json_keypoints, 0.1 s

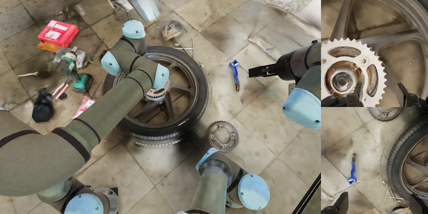R 372 -366 411, 45 1 -89, -2 100 0, 87. L 537 65 174, -5 2 -100, -33 94 4, 52. Camera 62 10 926, 40 -2 -92, -11 -99 -2
{"right": {"points": [317.7, -366.9, 517.7, 372.6, -419.7, 410.6, 371.0, -312.3, 410.7]}, "left": {"points": [543.3, 62.8, 294.0, 525.1, 98.8, 175.4, 548.6, 31.2, 172.9]}}

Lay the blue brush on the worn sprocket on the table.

{"left": {"points": [543.9, 62.5, 311.7, 525.8, 98.5, 193.0, 549.5, 30.5, 190.7]}}
